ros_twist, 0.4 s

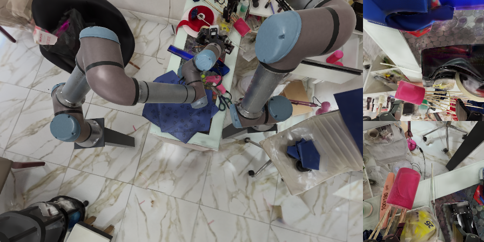R 535 -349 153, -12 -13 -98, -78 62 2, 70. L 409 -292 139, 68 -46 -57, 56 83 0, 81. Camera -165 -27 1014, 18 -1 -98, -9 -100 -1

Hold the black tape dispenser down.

right_twist: {linear: {x: -0.051, y: 0.146, z: 0.008}, angular: {x: -0.04, y: 0.00, z: 0.09}}
right_gripper: {position: 0.070}
left_twist: {linear: {x: 0.000, y: 0.000, z: 0.000}, angular: {x: 0.00, y: 0.00, z: 0.00}}
left_gripper: {position: 0.080}
